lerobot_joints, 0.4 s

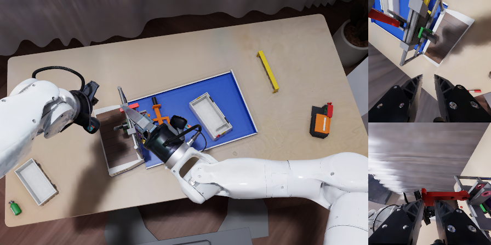R joints -34 -56 -5 -109 152 -40 19, 457 121 270, 76 64 9, 9 3 -100, 20. L joints -42 -52 65 -97 -14 -9 -34, 512 227 218, 36 -12 -93, -59 74 -32, 22. Camera 172 15 999, 31 -4 -95, -14 -99 0
{"right_j1.pos": -33.6, "right_j2.pos": -56.1, "right_j3.pos": -5.0, "right_j4.pos": -109.2, "right_j5.pos": 152.2, "right_j6.pos": -40.0, "right_j7.pos": 18.8, "right_grip.pos": 23, "left_j1.pos": -42.4, "left_j2.pos": -52.2, "left_j3.pos": 65.0, "left_j4.pos": -96.9, "left_j5.pos": -14.2, "left_j6.pos": -9.1, "left_j7.pos": -33.9, "left_grip.pos": 25}

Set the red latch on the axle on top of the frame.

{"right_j1.pos": -34.0, "right_j2.pos": -56.0, "right_j3.pos": -5.2, "right_j4.pos": -108.9, "right_j5.pos": 151.9, "right_j6.pos": -39.8, "right_j7.pos": 19.3, "right_grip.pos": 0, "left_j1.pos": -42.4, "left_j2.pos": -52.2, "left_j3.pos": 65.0, "left_j4.pos": -96.9, "left_j5.pos": -14.2, "left_j6.pos": -9.1, "left_j7.pos": -33.9, "left_grip.pos": 25}
